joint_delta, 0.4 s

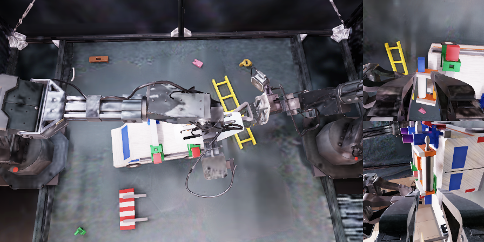R joints -31 -5 68 -45 -60 109, 45 -108 147, -13 97 -19, 2 -19 -98, 21. L joints -1 27 -25 2 78 81, 0 -59 175, 3 -17 -98, -12 98 -18, 22. Camera -188 29 822, 34 -2 -94, -3 -100 1

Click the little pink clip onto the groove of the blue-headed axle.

L498501491499501501499
